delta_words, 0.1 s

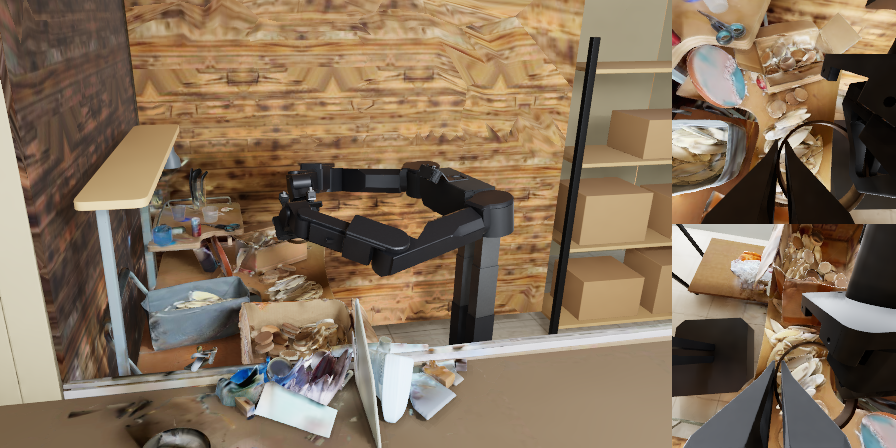R -81 655 1714, 20 78 -59, -94 0 -33, 7. L -157 664 1703, -28 71 65, 92 0 39, 7. Base. Camera 864, 0 34 94, 100 0 0

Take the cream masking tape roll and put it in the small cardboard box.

R right 0 tipaway 0 close 7 L right 0 open 15 B500500500
